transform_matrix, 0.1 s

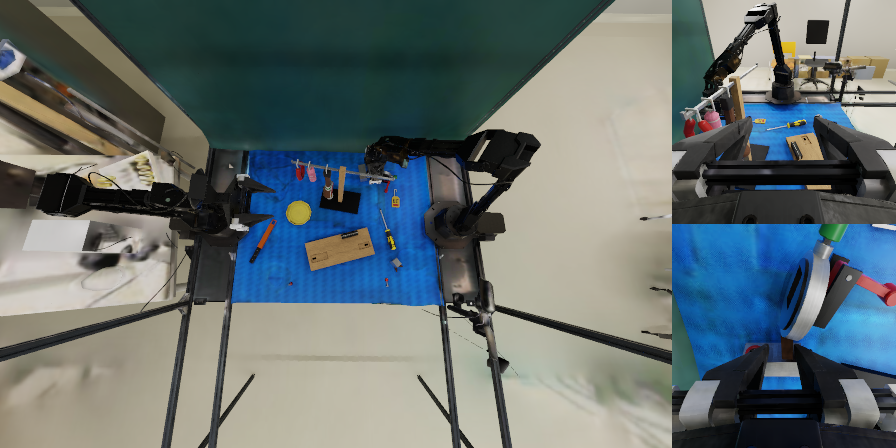R 229 -138 35, 2 2 -100, -99 -11 -2, 26. L 0 188 305, 0 -100 1, -100 0 2, 62. Camera -158 7 802, 20 0 -98, 1 -100 0
right matrix: 0.108 -0.994 0.019 0.229 -0.994 -0.107 0.024 -0.138 -0.022 -0.022 -1.000 0.035; gripper: 0.026
left matrix: 0.017 -1.000 -0.003 0.000 0.007 0.003 -1.000 0.188 1.000 0.017 0.007 0.305; gripper: 0.062

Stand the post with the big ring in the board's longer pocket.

right matrix: 0.117 -0.993 0.003 0.223 -0.993 -0.117 0.002 -0.144 -0.002 -0.004 -1.000 0.025
left matrix: 0.017 -1.000 -0.002 0.000 0.008 0.002 -1.000 0.188 1.000 0.017 0.008 0.305
